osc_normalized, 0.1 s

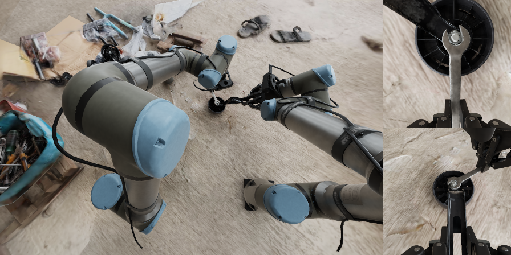R 440 -231 118, 9 63 -77, 99 -15 0, 25. L 540 -69 59, 1 8 -100, -40 91 7, 13. Camera 76 -2 770, 31 5 -95, 6 -100 -3

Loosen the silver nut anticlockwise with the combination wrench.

[0.000, 0.000, 0.000, 0.000, 0.000, 0.000, 1.00, -0.020, 0.032, 0.003, 0.002, -0.002, 0.114, 0.99]
